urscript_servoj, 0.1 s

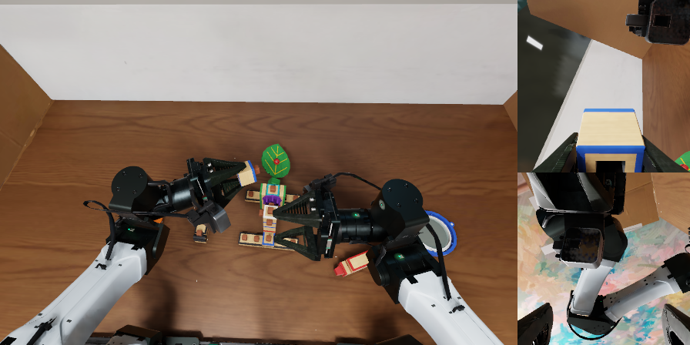R joints 17 66 35 25 -76 105, 210 -19 288, -4 100 -3, -35 -4 -94, 66. L joints -10 74 36 43 60 64, 311 54 289, 37 -93 3, -34 -16 -93, 31. Camera 54 4 754, 49 3 -87, 3 -100 -2
servoj([0.2980, 1.1460, 0.6159, 0.4392, -1.3336, 1.8405]) # right
rq_move(69) # right
servoj([-0.1726, 1.2970, 0.6200, 0.7590, 1.0445, 1.1094]) # left
rq_move(166) # left

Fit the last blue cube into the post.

servoj([0.2910, 1.2592, 0.8305, 0.1514, -1.3418, 1.7173]) # right
rq_move(66) # right
servoj([-0.1553, 1.3924, 0.6923, 0.8506, 1.0626, 1.3539]) # left
rq_move(255) # left
